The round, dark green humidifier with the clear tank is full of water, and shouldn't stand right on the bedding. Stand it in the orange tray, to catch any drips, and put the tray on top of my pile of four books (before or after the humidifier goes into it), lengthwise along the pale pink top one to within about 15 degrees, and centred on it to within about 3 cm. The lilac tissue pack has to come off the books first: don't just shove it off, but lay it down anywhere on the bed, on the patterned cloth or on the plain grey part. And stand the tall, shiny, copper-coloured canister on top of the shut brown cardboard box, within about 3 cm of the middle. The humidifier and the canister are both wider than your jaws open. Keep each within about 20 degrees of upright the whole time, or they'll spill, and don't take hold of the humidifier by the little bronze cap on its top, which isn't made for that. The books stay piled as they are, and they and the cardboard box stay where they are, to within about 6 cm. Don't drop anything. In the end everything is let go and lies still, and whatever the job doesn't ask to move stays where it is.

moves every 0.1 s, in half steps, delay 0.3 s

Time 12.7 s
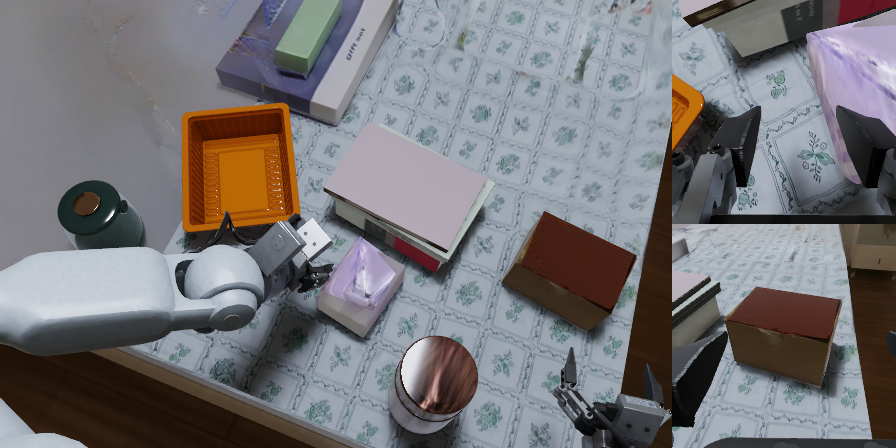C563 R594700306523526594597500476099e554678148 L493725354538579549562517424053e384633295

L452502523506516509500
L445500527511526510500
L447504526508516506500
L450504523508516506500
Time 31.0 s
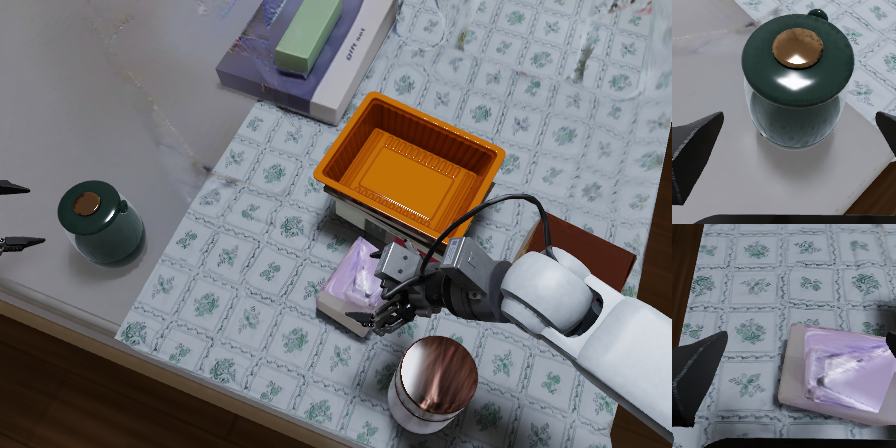C563 R506707333431566529538500592099e622642249 L383708363567567533543502410098e368616265

hold
hold
hold
hold
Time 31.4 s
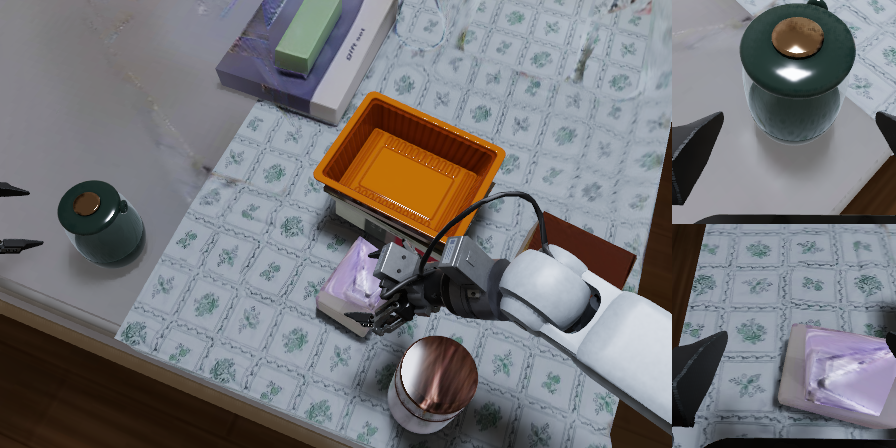C563 R506707333431567528537500593099e622640251 L382709363567567532542502409098e369616268

R494506501 L502530501500500500494
R487512505 L505560503500500500494
R490512502 L501548498499500502495
R494510501 L495548495
R493510504e496486516 L498560500
R488512503e492484518 L503576497
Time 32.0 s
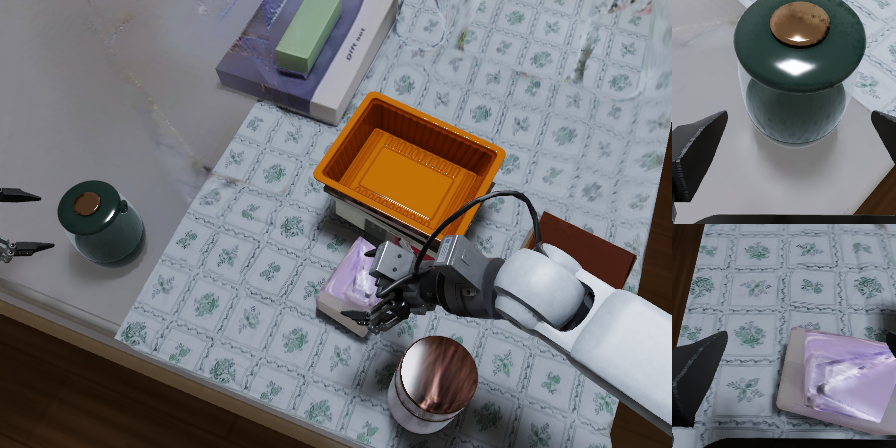C563 R505708334431566528538500593099e621640252 L384716363567567532541502409093e371617274

R496510501 L497552497
R494510501 L497552497
R491510504 L503562505
R490512502 L510562499
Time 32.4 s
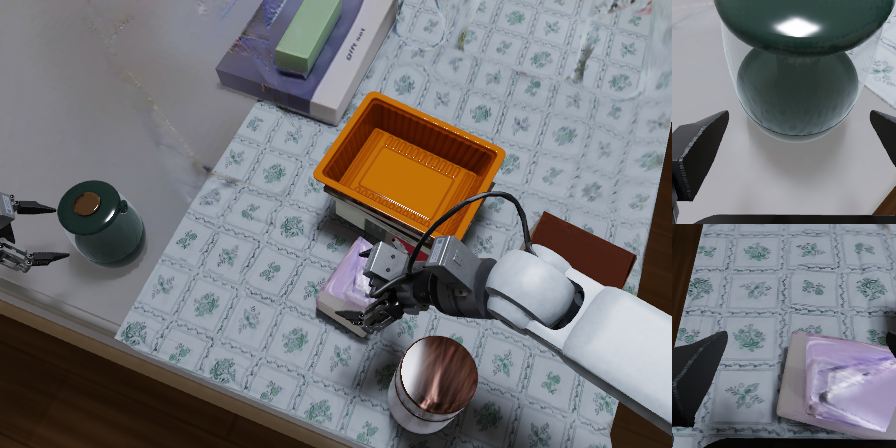C563 R503710335431566528538500593099e620639254 L385727364568566532541502409092e375619285

R488514503 L516536504e505526505
R485516506e488496518 L525518516e496510493
R485518506e487494520 L534502520
R487518505 L531502509500502498500
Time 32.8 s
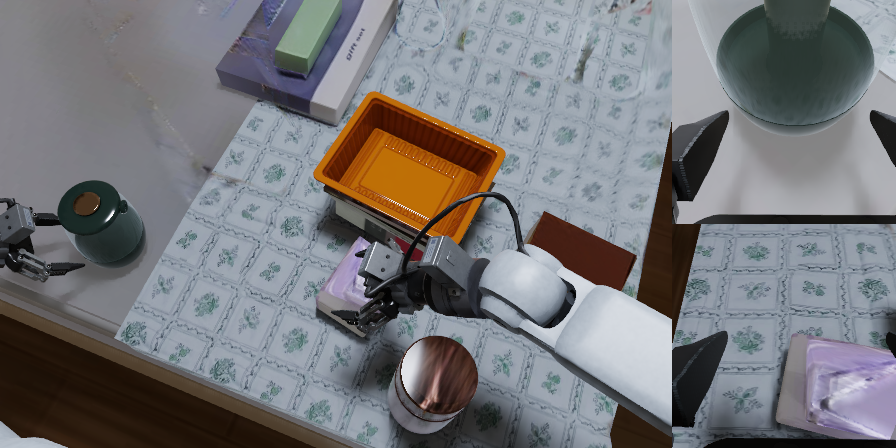C563 R501712335431566528538500593099e619639256 L387738364567567531541502409092e380624292

R487518505 L537498507500510498500
R485516504 L549498504500516498500
R485518506 L563498504500522498500
R500500500 L500500500500500500500
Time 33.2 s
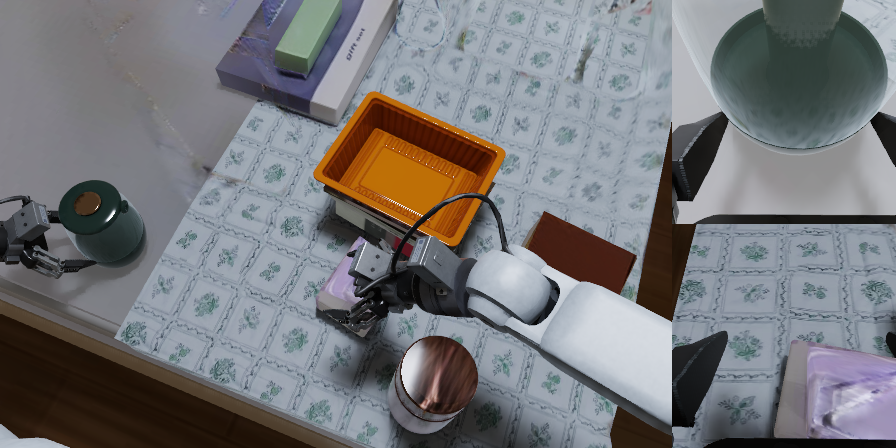C563 R498714337431567528538500593099e616639259 L391740366566568532541502409092e380625291

R500500500 L500500500500500500500
L487504489
R496502501 L503498503
L503498503
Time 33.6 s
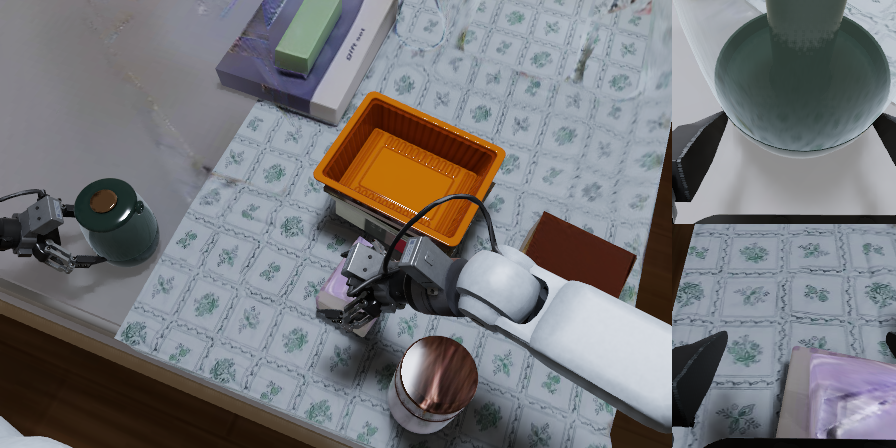C563 R496716337431567528538500593099e614641260 L396739367569568527535502406093e381626293

hold
hold
hold
hold
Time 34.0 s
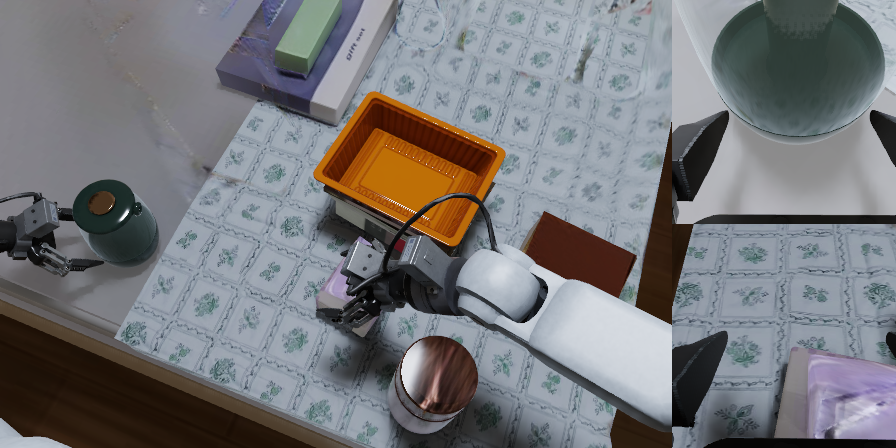C563 R496716338431567528538500593099e614641261 L395739367568568527535502406092e381626293

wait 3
R498502500 L500518498500500498494
R495504503 L500536498500500498494
R493506504 L501532498500500500500
R493508504 L500514502
R495508505 L503502505
R495506505 L509500504502502500500e496508491
R495508503 L513498501e496508491
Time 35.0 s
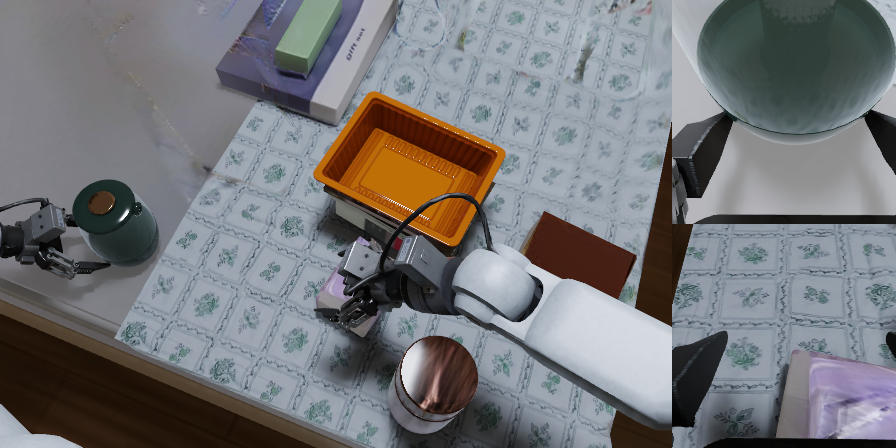C563 R495717338431567528537500593099e613641261 L396744366569567526535501406087e383630296

R493508504 L510498499500502498500
R495508503e493492512 L516498500500504498500
R495508503e495490512 L519498503500506500500
R497508505 L525498502500508500500
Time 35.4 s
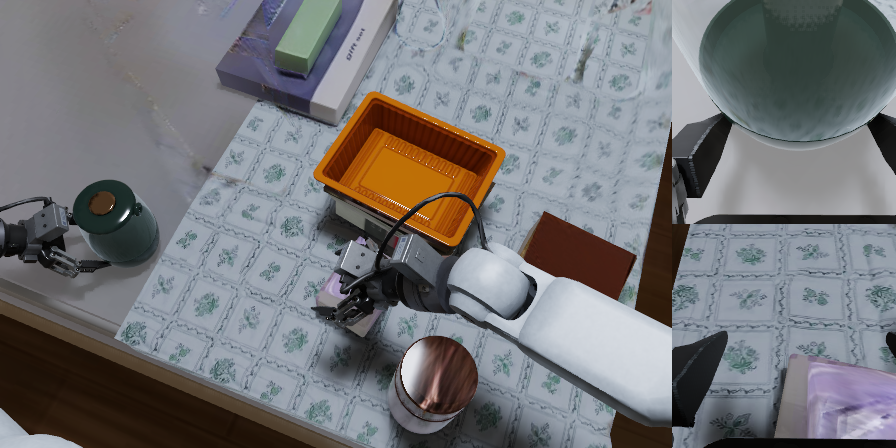C563 R494718339431567528538500593099e612642262 L397744367569567526534502406087e383631295

R495506505 L531500500500508498500
R493506506 L537500501500510498500e499510496
R493506504 L543500499500512498500e499510496
R495508503 L548498500501512496500
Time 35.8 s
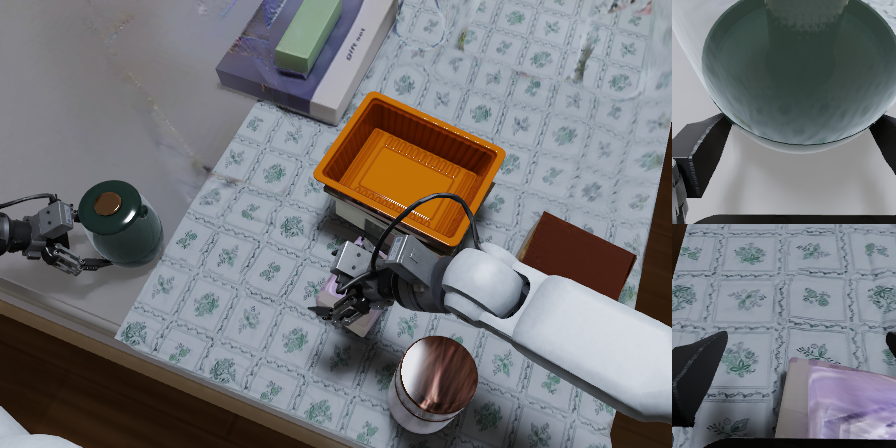C563 R492720340431567528537500593099e611641264 L400743367569568524531502405087e383630295

R495508503 L549500498500514498500
R495508503 L560500499500516498500
R495508503 L564498498501518498500
R495508505 L565500496501518498500
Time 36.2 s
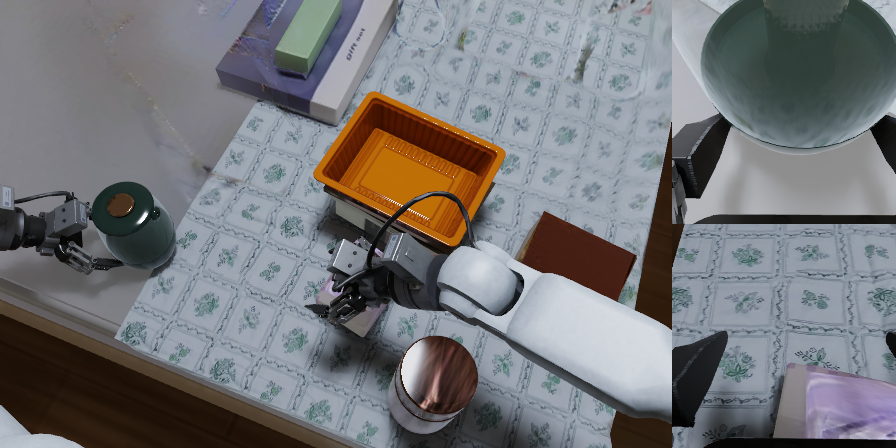C563 R491721341431567528538500593099e609642265 L407744367571568517522502402088e384631296

R493508504 L567498495501518496500e505512505
R493508504 L570498492499520496500e507514504
R495508503 L570498490500520498500
R495508505 L570498490501520498500
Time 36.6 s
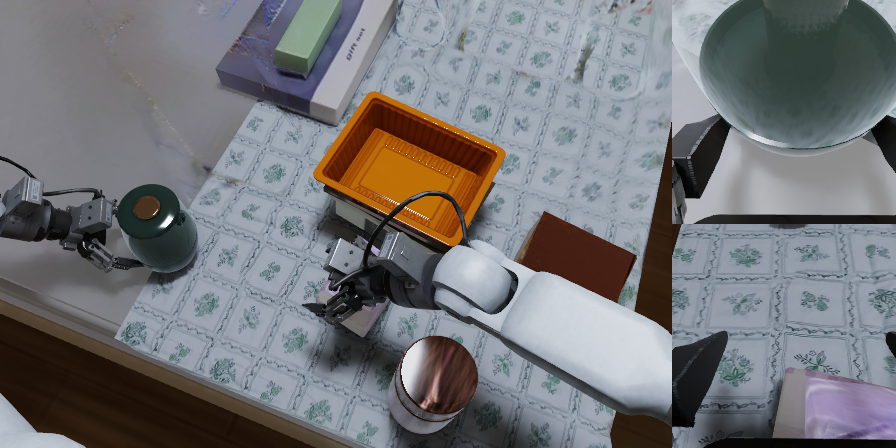C563 R490722342431567528538500593099e608643266 L418744366573568509510502401088e385631298

R495508503 L570496490501520496500
R495508503 L569498488500520498500
R495510503 L568498485500520498500e510514506
R495510503 L568498483500520498500e509518504
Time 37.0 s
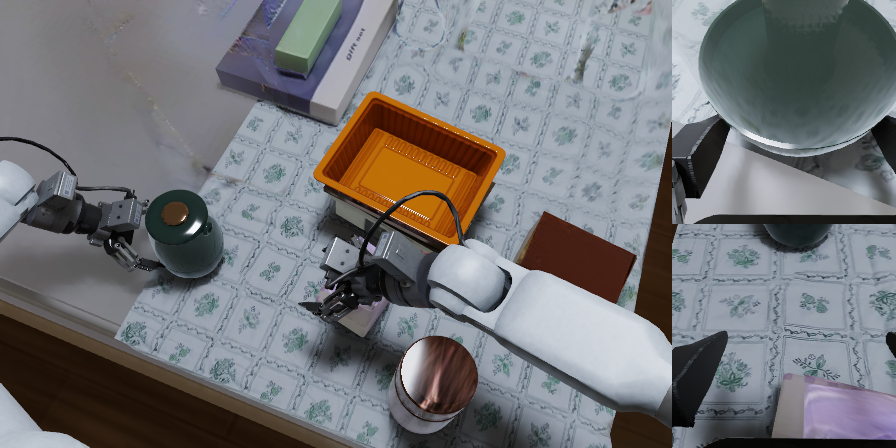C563 R488724343431567528538500593099e606644267 L428744365573568499498502400088e387633300

R495508503 L571498480499520496500
R495508503 L572498482499520496500
R493508504 L571498480500522498500
R495508503 L564496484501520498500
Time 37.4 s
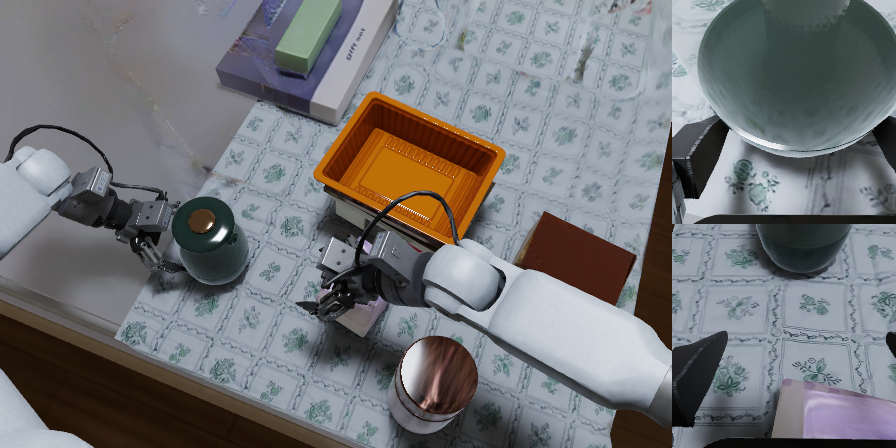C563 R487725343431567528538500593099e605645268 L440744362572568489483501401088e389635301

R497506503 L557496481500516498500
R497506503 L543498483500512498500e507514502
R496506501 L535498485500508498500e501516498
R496504501 L534498487499506496500
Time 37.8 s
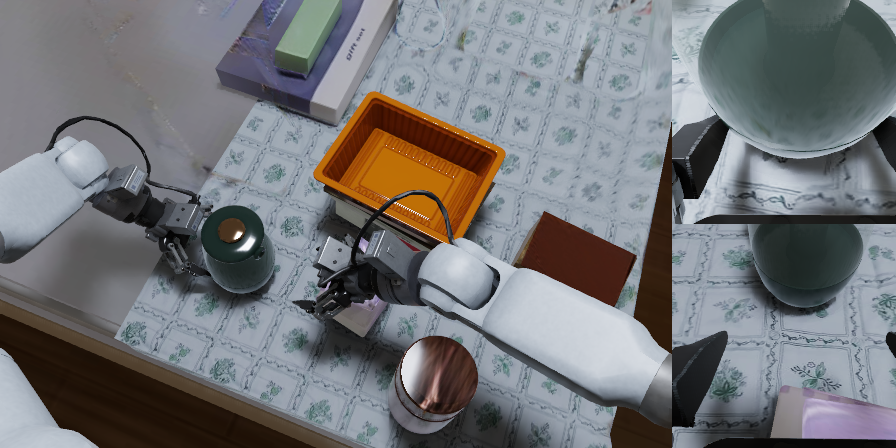C563 R486726344431567528538500593099e603645269 L453744358570568478469501405089e393636305

R498504500 L532498488499506496500
R498504500 L526500489
R498504500 L520500491
R496504499 L520498491
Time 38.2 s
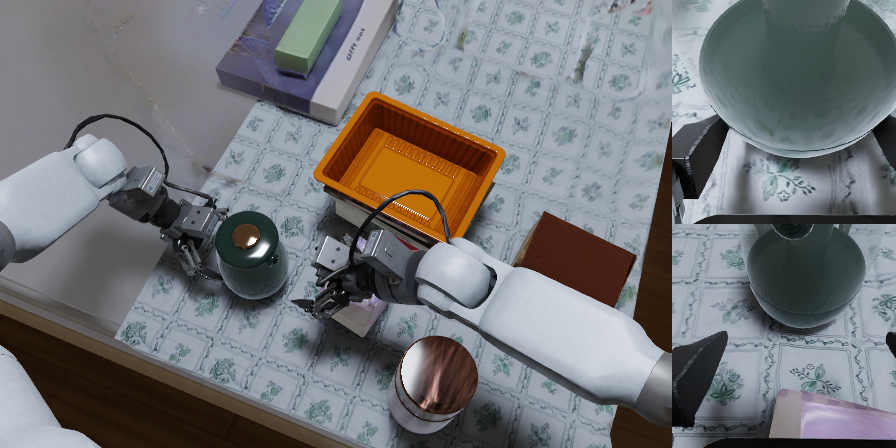C563 R485727345431567528538500593099e602646269 L459744356569568474464501407089e394638305

R496504501 L520498491
R496506501 L520498491
R498504500 L516498492
L511498495e496508493
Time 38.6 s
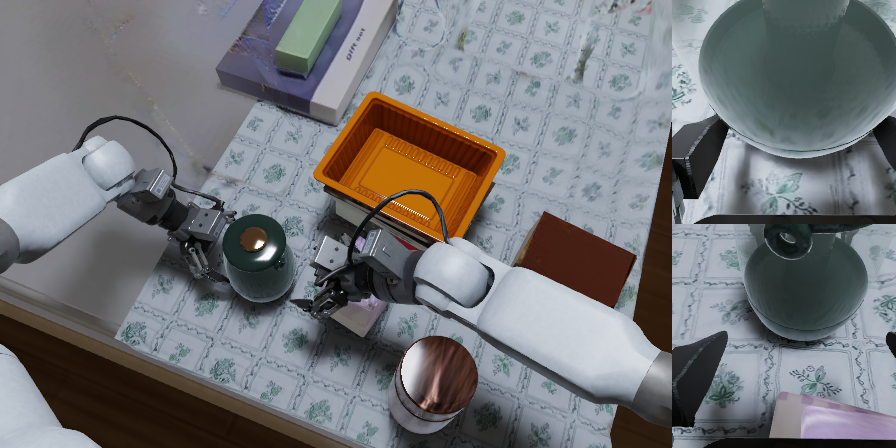C563 R485728345431567528538500593099e602646270 L461744355569567473463501407089e394638306

Re499510496 L505498497e496508493
Re499510496 L505498497
L505498497
L503498497
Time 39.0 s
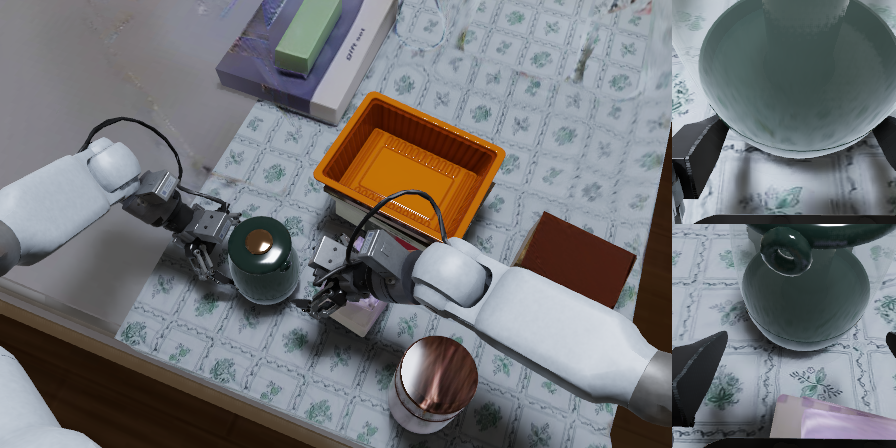C563 R484728345431567528538500593099e601646270 L464744354569567473462501407089e394638305

L503498497
L504498499
L504498499
L503498497
L503498497
L503498497
L504498499
L504498499
R491504504 L494496501500500500510
R482506511 L485494506500500500510
R476508512 L485476508500500500508
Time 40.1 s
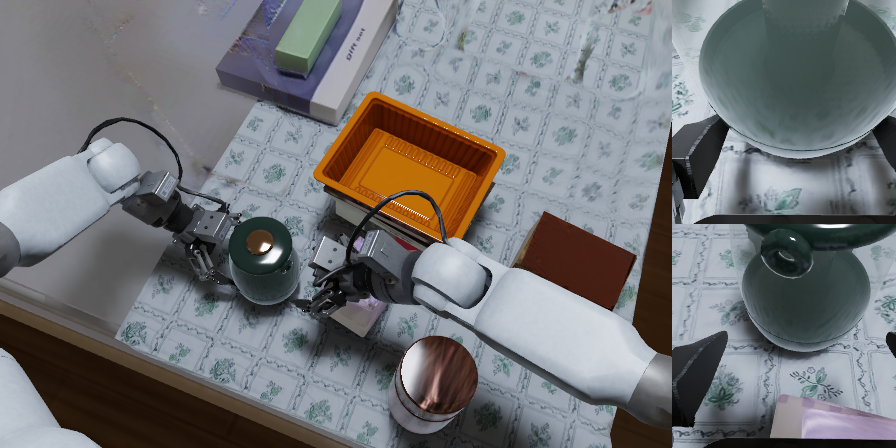C563 R484728345431567528538500593099e601648269 L464744354569567473463501407089e393639305

R478506512 L489464507
R482506509 L499462504
R489504507 L503476497
R493502506 L503480497
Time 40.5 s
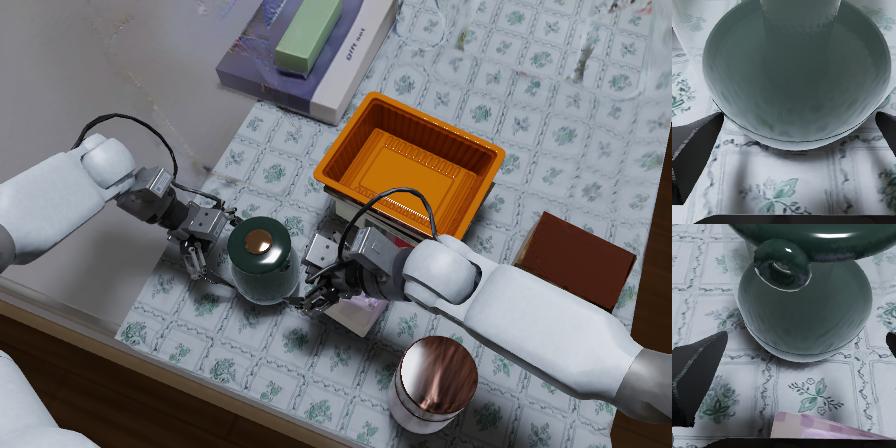C563 R481729347431567528538500593099e598649271 L462741354569567473462501407098e393638304

R493502506 L503482497
R490502502 L504482499
R490502502 L506484499
R490500502e491512498 L504486499
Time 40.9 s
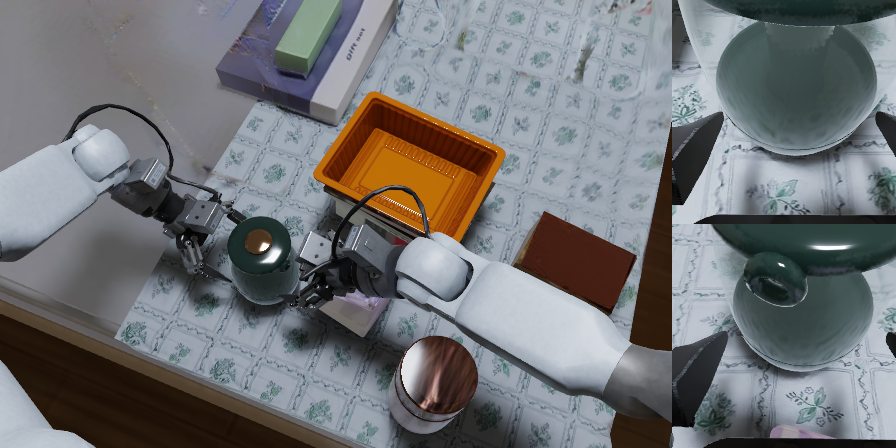C563 R479730348431567528538500593099e596649272 L462736354569567473462501407098e390635303

R493500504e493514498 L503486497
R493500504 L501488498
R495500503 L500492498
hold
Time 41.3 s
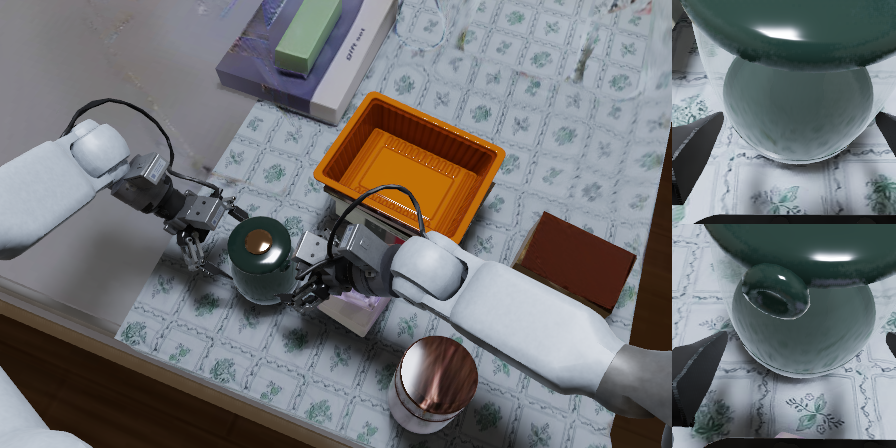C563 R478731349431567528537500593099e594650272 L463732354569567473462501407098e389633302

hold
hold
hold
hold
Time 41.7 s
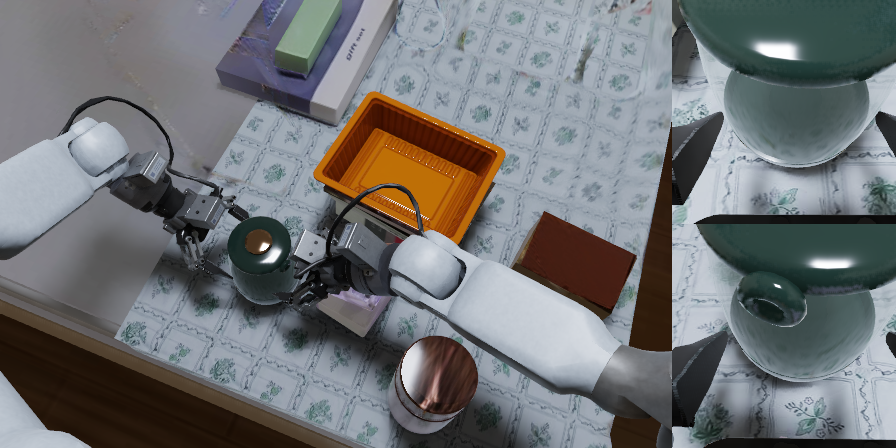C563 R477731349431567528538500593099e594651272 L463731354569567473462501407098e389633302

hold
R494500501500500500482 L504500499500500500482
R487500505500500500482 L506500499500500500482
R489500505500500500487 L508500498502500500487
R490500501500500500494 L509500496500500500492
R490500501500500500494 L513500495500502498492
R488500501500500500494 L515500494500502498492
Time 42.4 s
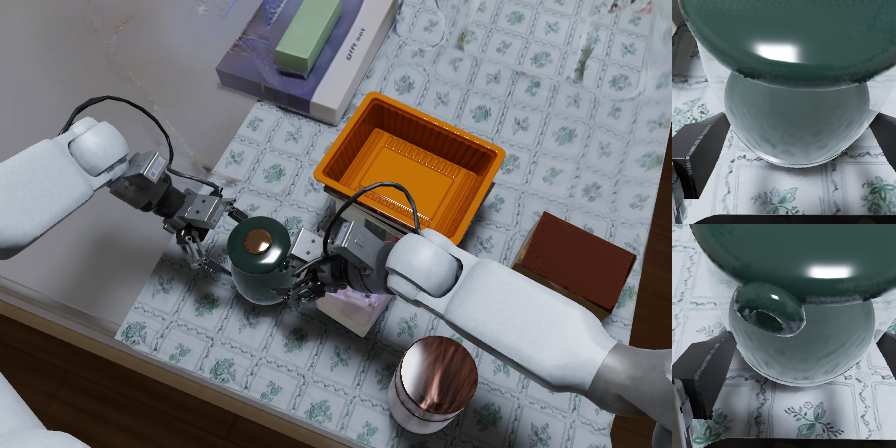C563 R476731350431567528538500593087e593651273 L463731354569567473463501407089e388632301

R488490501500500500504 L515490494
R490480501 L515480494
R490450502 L515452494
R493424504 L518426497
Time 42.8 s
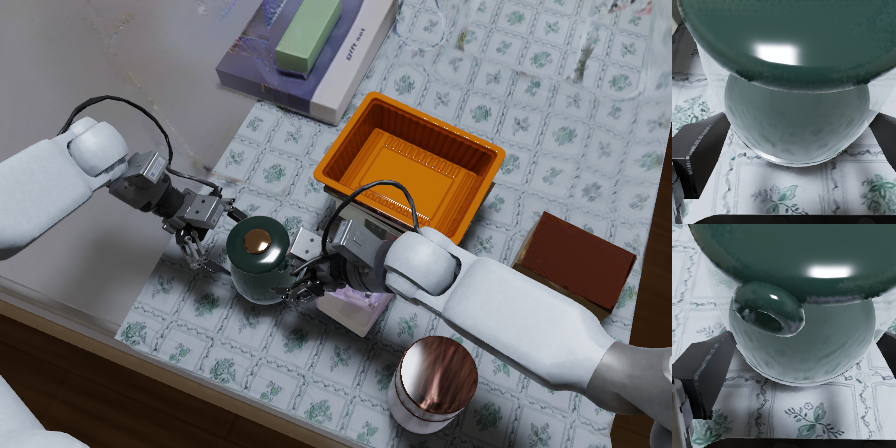C563 R476731350432567527538501593087e592651273 L463731354568568474463501407089e388632301

R493442506 L520446499500502494490
R495474503 L520478497500502494490
R492490502 L517494494
R492490502 L517494494
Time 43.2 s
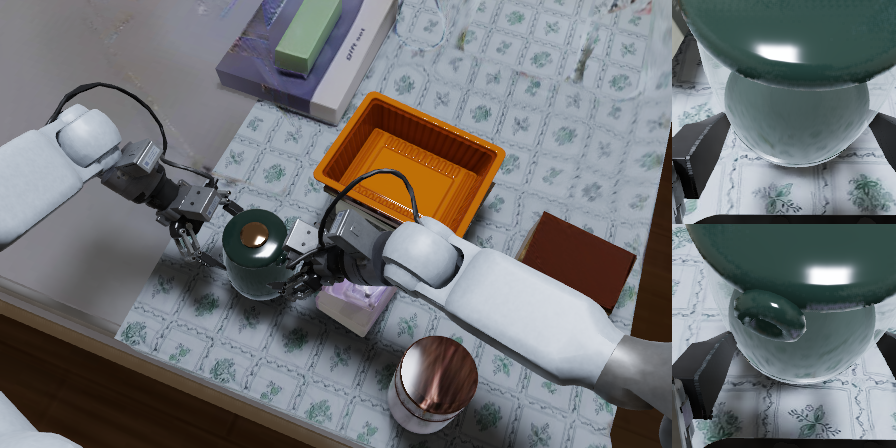C563 R475723350432568527538501593087e594648274 L462723354568569474463501407088e385629299

R492490502 L517494494
R492490502 L517494494
R492490502 L517494494
R492490502 L517494494
R492490502 L517494494
R492490502 L517494494
R492490502 L517494494
R492490502 L517494494
R492490502 L517494494
R495466503 L522470496
R498440507 L524444498
R503404514 L532410504
R505386513 L536390505
R511374518 L541380508503502495490
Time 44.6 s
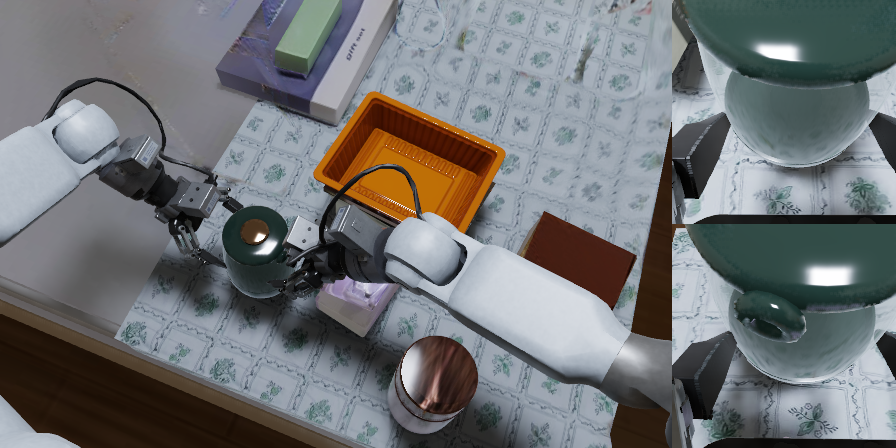C563 R476720350432568527538501593087e595646274 L463719354568568473463500407088e384628298

R513372517 L543378507501504496490
R532380527e528416505 L560386518500504494490
R546390536505498503500e531408500 L577396526500504494490
R555424537 L584430528503504495490
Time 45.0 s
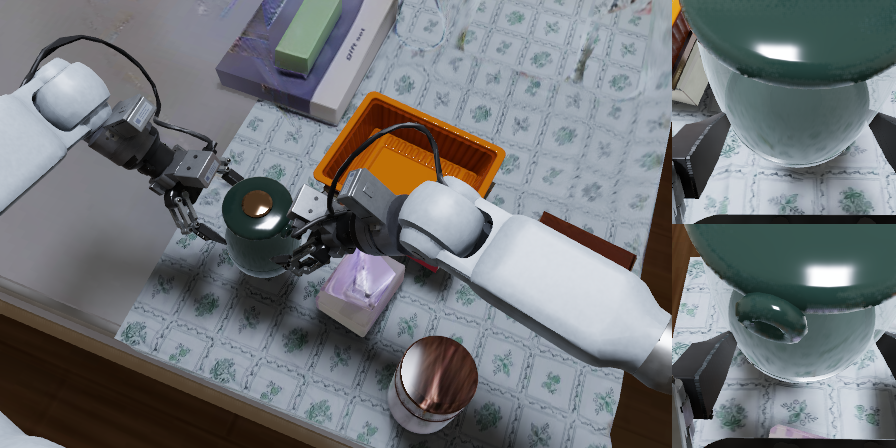C563 R479700352432569527538501592087e600636275 L466699356568569474464500407088e383623296

R551452537 L579456527501504496490
R550466533 L578470523
R529470524e508458498 L557474514
R529478526e504460501 L558482516
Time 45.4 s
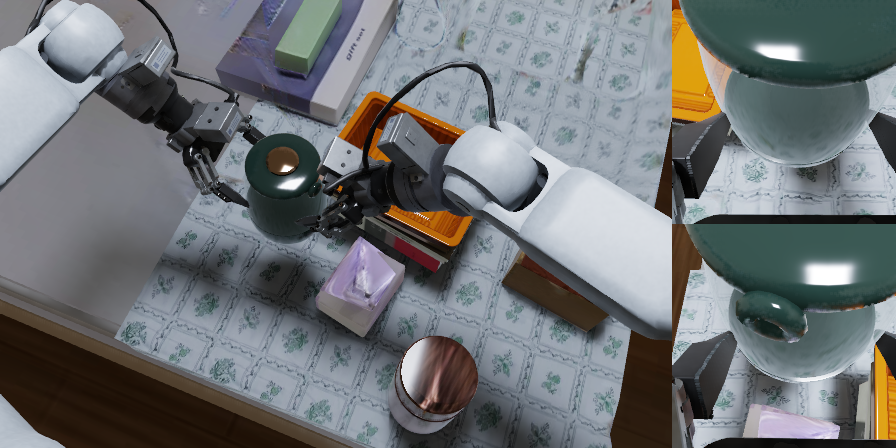C563 R491683358432568527538501593087e605623274 L477683362568568474464501407088e386622301

R543486532 L572488523
R556486539 L584490528
R530486527 L558488518
R530486527 L560488518
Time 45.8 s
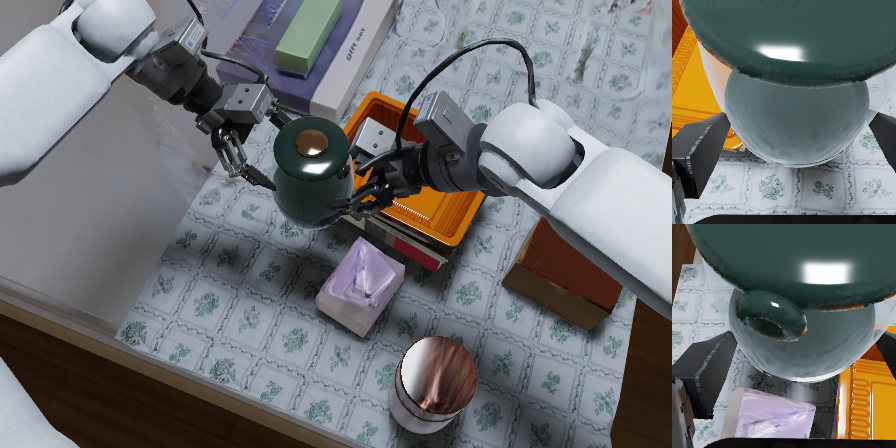C563 R500681363432568527538501593087e608617273 L487681368568568474464501407088e392622308

R543486532 L572490523
R555486537 L584490528
R529486526 L560490516e542488528
R530488527 L558490516e544486528
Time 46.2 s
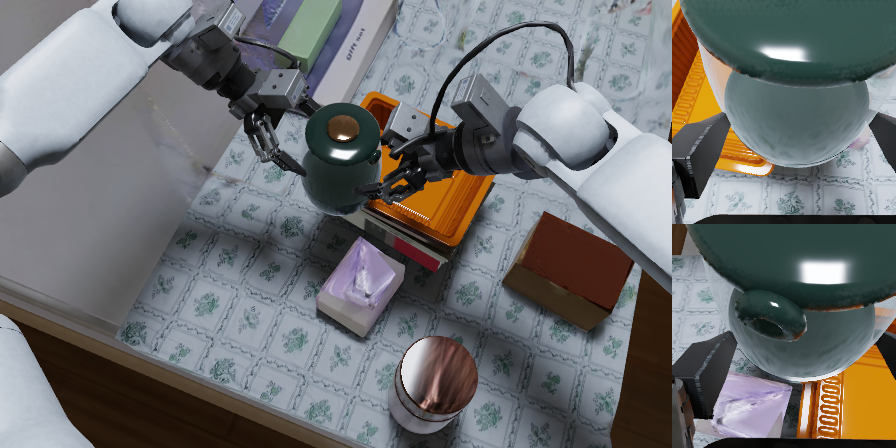C563 R511681369432568527538501593087e609615273 L498681373568568474464501407088e401623315

R541486533 L570490523
R555488537 L584492528
R530488527 L558490518
R523504525 L552508516
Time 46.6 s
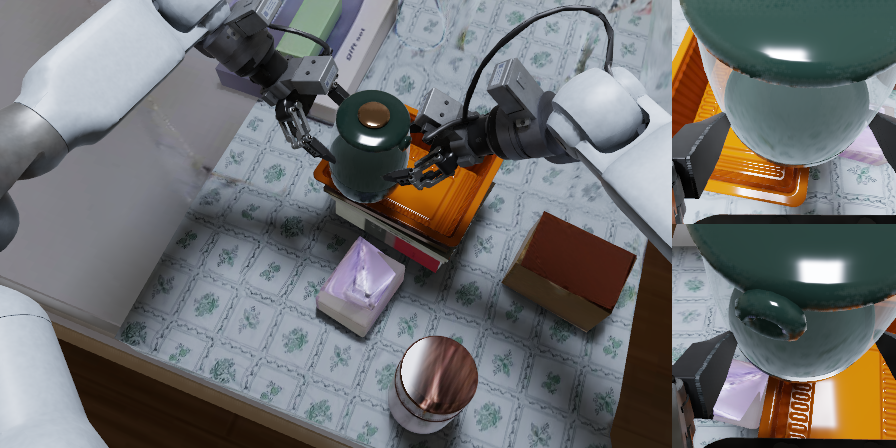C563 R521681375432568527538501593086e608615273 L508681379568568474464501407088e410622321

R528522530 L559524520
R540536529 L571538519
R517518518 L548520508
R499526511 L527528501
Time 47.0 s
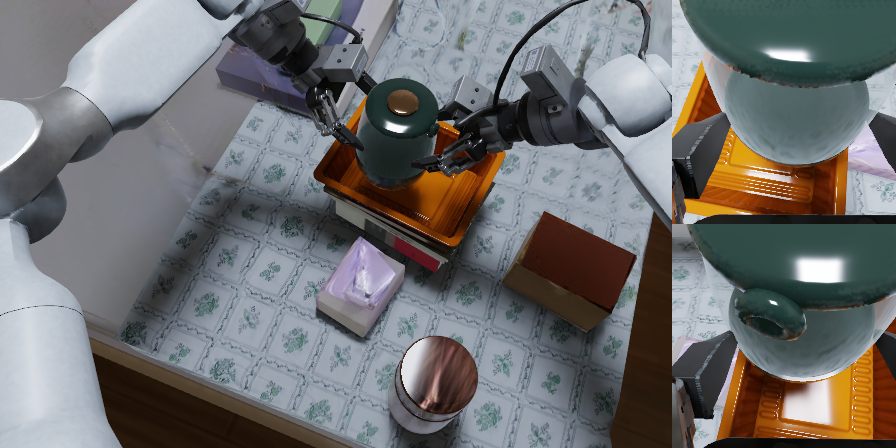C563 R530681380432568528538500593086e607615274 L517681384568568474463501407088e419622326

R490538509 L520540499e520508505
R492546502 L523548492e522512505
R490534502e488534503 L521536495
R489518505e490526502 L519522495
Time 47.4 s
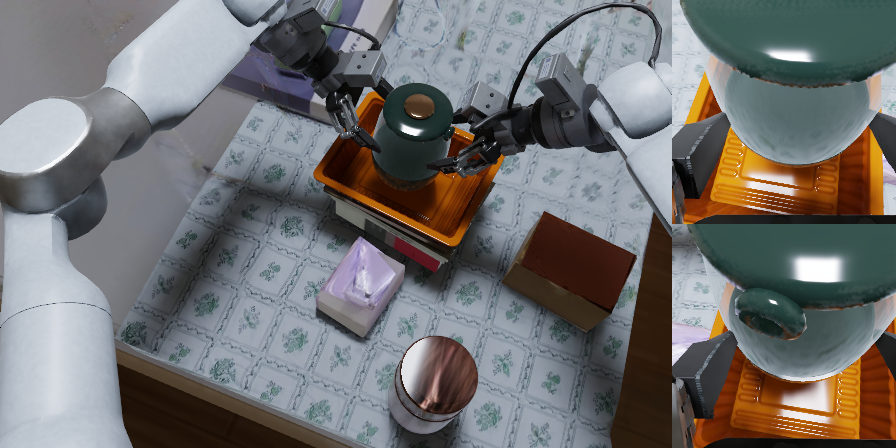C563 R537690383432568528538500593086e604619276 L524690388569568474463501407088e429626329

R486512503 L517516494
R487508505 L519512495
R489508505 L519512495
R486506503 L519508493
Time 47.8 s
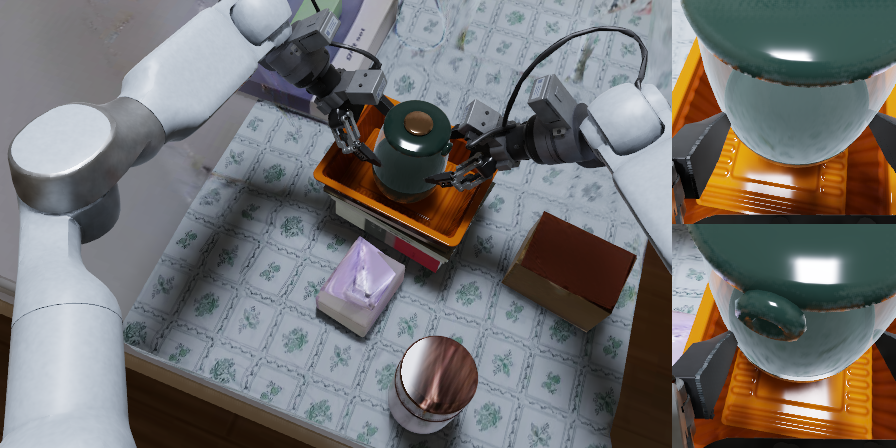C563 R538699383432568527538500593086e602625276 L524699388568568474463501407088e432628329

R486504503 L519508493
R486506503 L519508493
R488506503 L519508493
R488502503 L519504495e511494503
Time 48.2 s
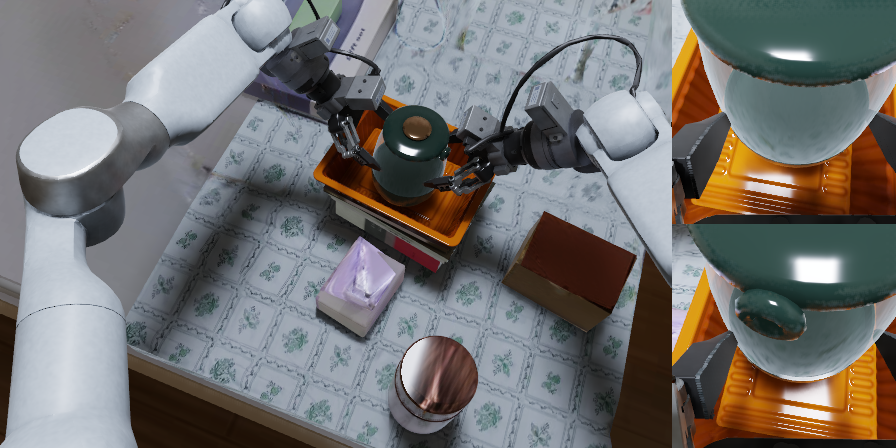C563 R538702383432568527538500593086e601627277 L524702388568568474463501407088e433630329

R489496505 L519498495e509490504
R488492503 L519496495
R488492503 L519496493
R488492503 L519496493
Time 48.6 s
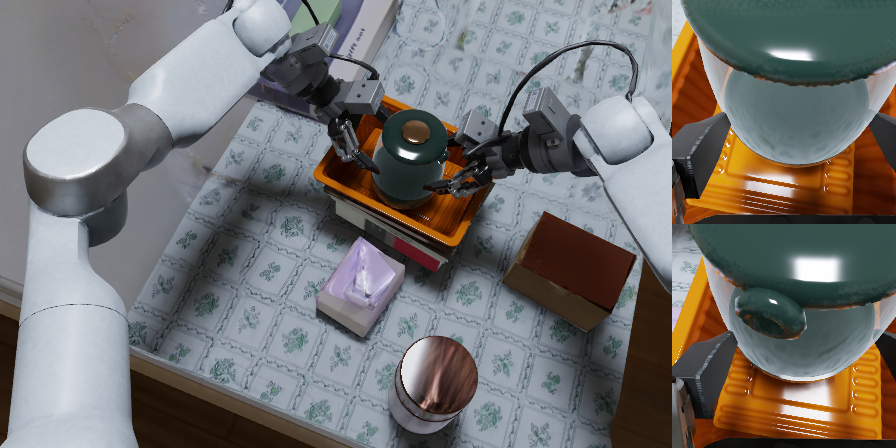C563 R538704383432568527538500593086e601628277 L524704388569568473463501407088e434630329

R488492503 L519496493
R488492503 L519496493
R488492503 L519496493
R488494503 L519496493
R488494503 L519496493
R488492503 L519496493
R488492503 L519496493
R488494501 L519496493
R488494501 L519496493
R496492499500500502514 L507496496501502498514
R503492495500500502513 L496496501501502498511
R526482487500498502510 L474482511500502498509
R551474483 L448472524
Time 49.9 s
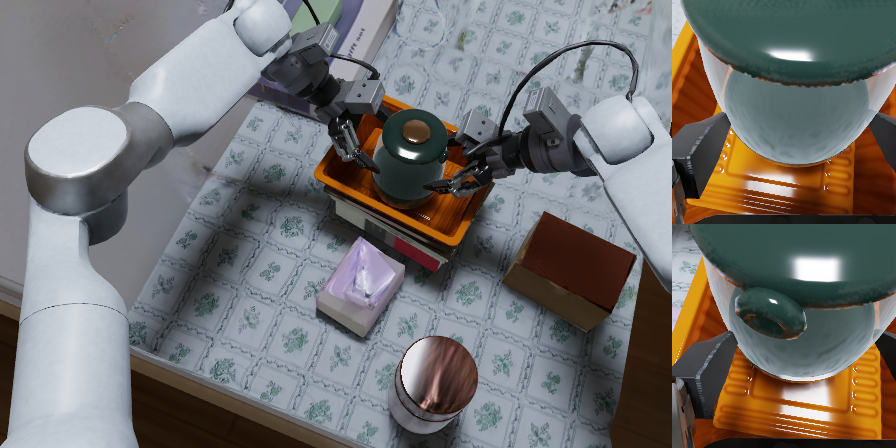C563 R537704384432568528538500593087e601628277 L524704388569568474463501407089e434629329

R559468471 L438468514
R551470456 L434472492
R540476455 L447478479
R521488445 L468488457
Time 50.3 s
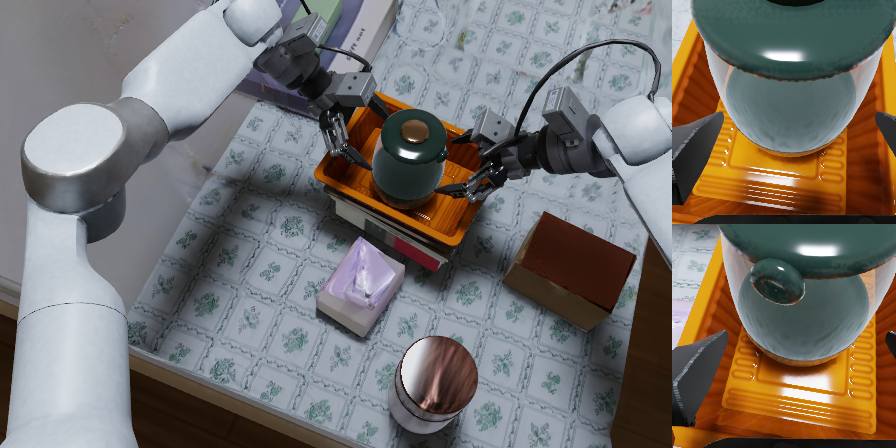C563 R542701381431567527537501593098e604627275 L521701388569567472461501408098e434629330

R507498432e556504438 L474498439
R501504423e555510432 L473502426
R497500424 L482500422
R499500424 L486500423
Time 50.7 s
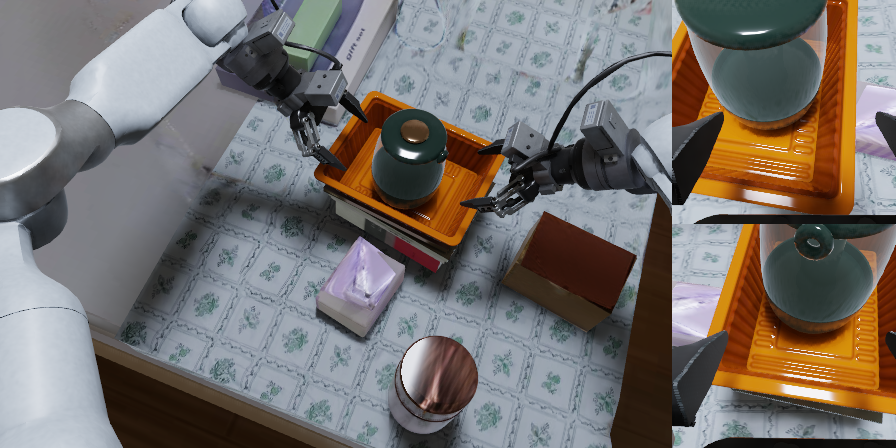C563 R551696371431567528538500593098e617623264 L509696384570567474463502407098e418625325

R501502423 L486500423
R501504423 L495502423
R503506423 L503504423
R503506423 L506504420
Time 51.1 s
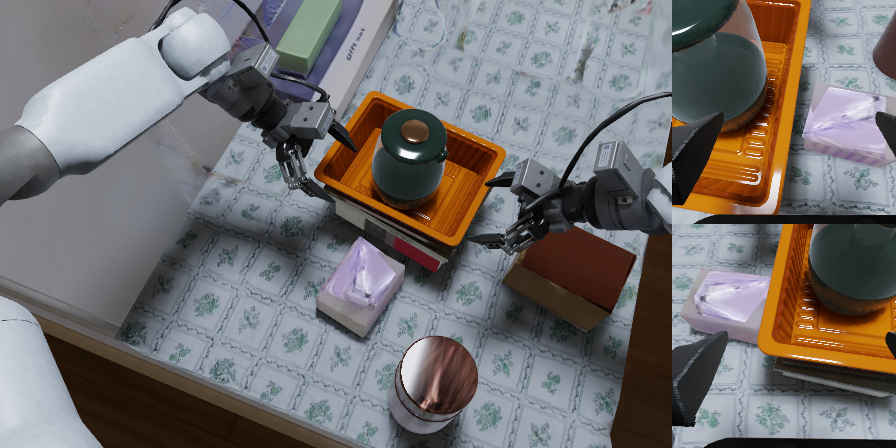C563 R551696358431567528538500593098e625624252 L506695371570567473463502407098e405623318

R503506423e528508431 L511506423
R503506423e523510430 L518506425
R501502425 L520508425
R501500425 L518508425
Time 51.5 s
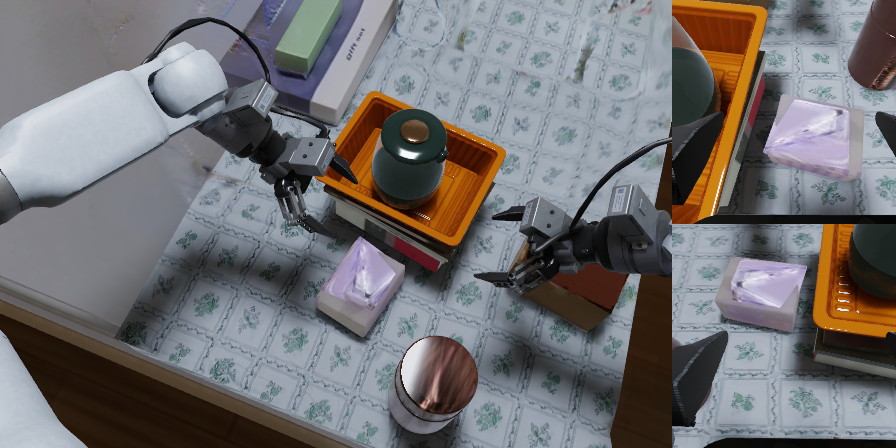C563 R553697342431567528537500593098e633623238 L506695354570567473463502407098e395621310

R501502425 L518510425
R503506425 L520508427
R503506423 L520508427
R503504423 L520510427e485514481
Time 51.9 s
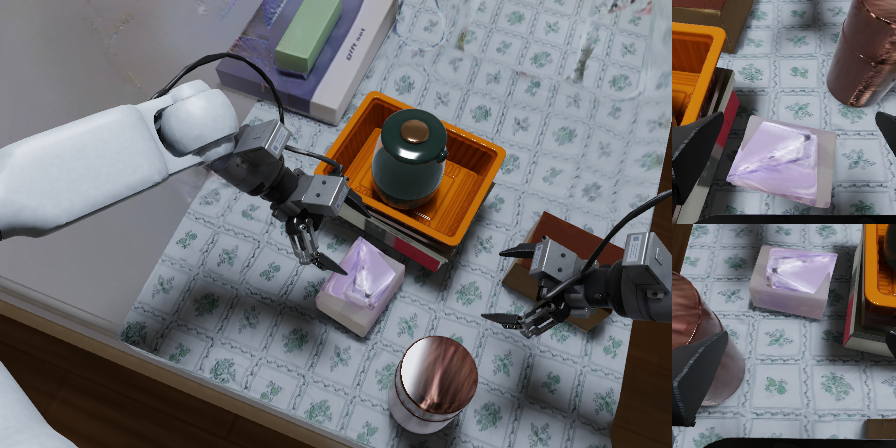C563 R553697327431567528537500593098e637624225 L511696340569567473463502407098e391621306

R501504423 L518510427e487516483
R498510426 L517512430
R493514434e499504440 L515514436
R492514444e498506451 L508516444
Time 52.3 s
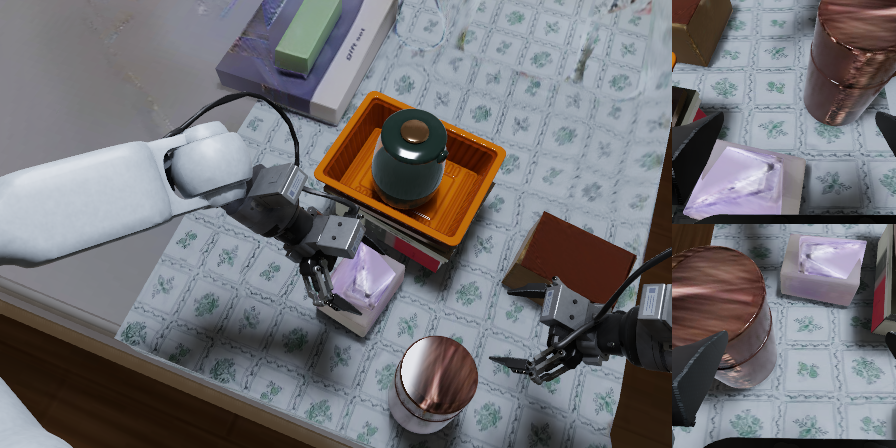C563 R555697313431567528537500593098e639622212 L516698326569567473462502407098e388623303

R493508456 L506514457
R495506472 L502510475
R495508479 L499510480
R496510478 L497512482
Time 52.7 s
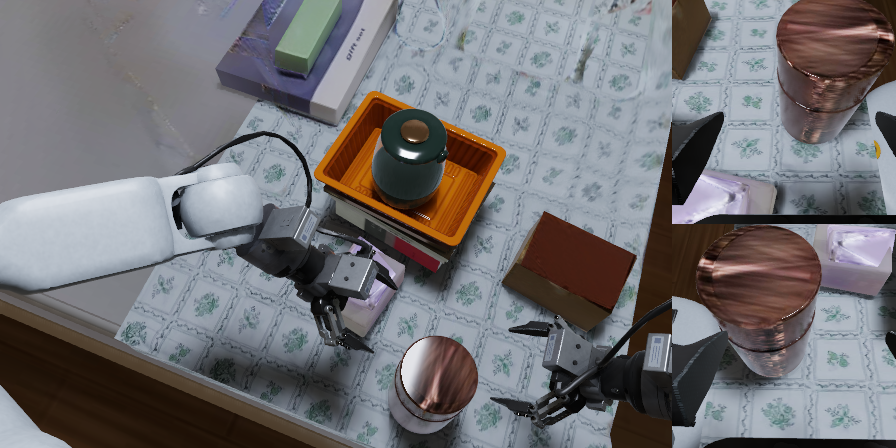C563 R554700301431567527537500593098e639622201 L519699314569567473462502408098e387624301

R496510478 L497514482
R496510483 L498512486
R496510483 L499510488
R497508482 L499510488
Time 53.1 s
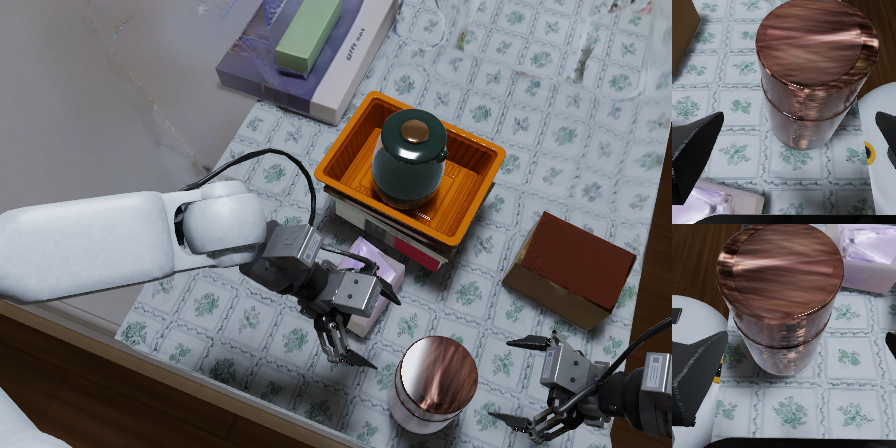C563 R553701297431567528537500593098e639621198 L520701309569567473462502408098e386624301

R498508484 L497510488
R497508486 L497510488
R499506490 L497508495
R500502494 L496506501
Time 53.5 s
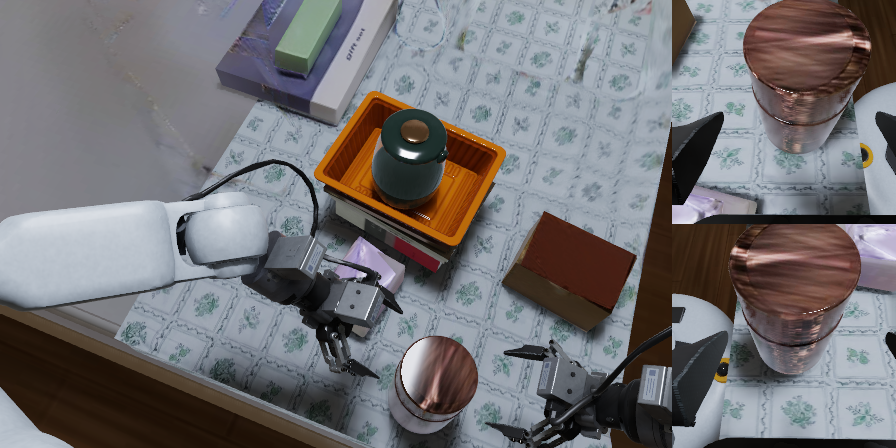C563 R552702294431567527537500593098e639621196 L521702306569567473462502408098e386625301

R501502498 L495506503
R501502498 L495506503
R501502498 L495506503
R501502498 L495506503
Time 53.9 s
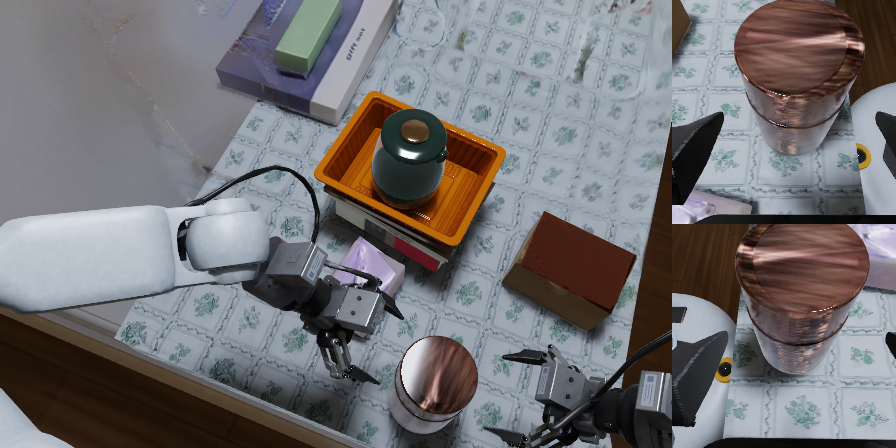C563 R551702293431567527537500593098e639621195 L521702305569567472462502408098e386625301

R501502498 L495506503
R501502498 L497504503
hold
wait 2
R494524501 L508524498
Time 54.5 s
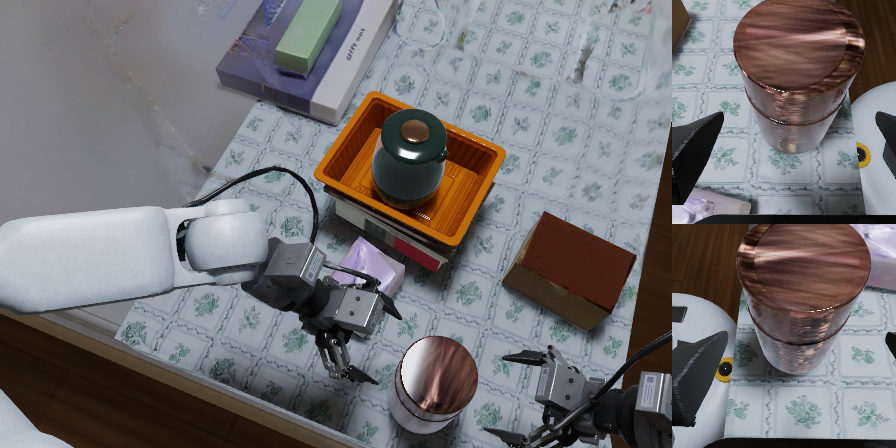C563 R551703293431567527537500593098e639621195 L520703305569567473462502408098e386625300

R487548505 L515548494
R478560504 L519558485
R481556505 L519552487
R483548504 L518544489
R487538505 L515536492
R492524502 L509522494
